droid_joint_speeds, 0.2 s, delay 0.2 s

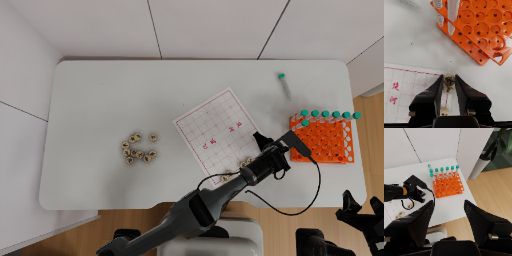R joints -19 24 -34 2 56 -2, 164 -351 273, 72 -17 -67, -24 -97 -2, 67. L joints -56 155 -137 3 52 -7, 332 -205 40, 28 -32 -90, -77 -64 -1, 25. Camera 210 92 938, 22 0 -98, -1 -100 0

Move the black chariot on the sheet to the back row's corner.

[0.00, 0.00, 0.00, 0.00, 0.00, 0.00, 0.32, 0.00, -0.01, 0.02, 0.00, -0.01, 0.00, 1.00]
